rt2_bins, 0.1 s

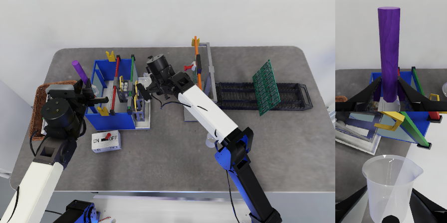R 515 89 201, 67 34 -66, 55 36 75, 48. L 372 286 345, 98 4 -18, 4 -100 0, 18. Camera -7 5 870, 47 4 -88, 4 -100 -2

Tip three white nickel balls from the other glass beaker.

0 123 121 136 137 133 126 246 128 128 128 128 128 128 254
